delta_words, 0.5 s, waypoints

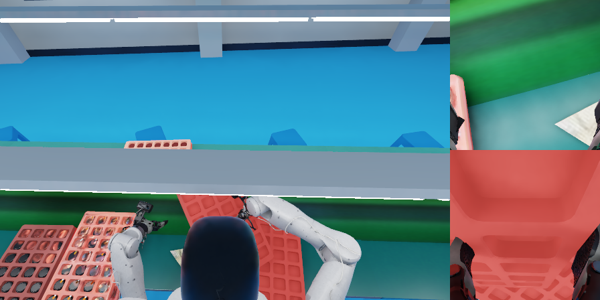R 88 1028 524, -19 94 29, 87 3 49, 96. L -368 1067 529, 22 58 78, 96 2 -29, 121. Camera 1315, -1 73 68, 100 1 0

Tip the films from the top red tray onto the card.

R right 57 down 28 near 18 tipnear 8 cw 8 tipright 4 close 41
